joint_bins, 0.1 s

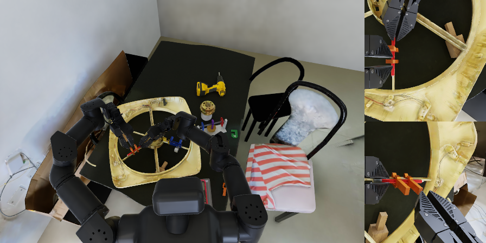R joints -75 -1 87 -40 -23 -18 62, 498 209 92, -17 68 -71, 73 57 37, 6. L joints -114 45 -128 -69 27 -35 -82, 469 270 152, -17 -14 -98, -62 79 0, 15. Camera -105 -22 1185, 57 -1 -82, -4 -100 -2

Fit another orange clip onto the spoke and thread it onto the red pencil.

128 128 128 128 128 128 128 109 128 128 128 128 128 128 128 33
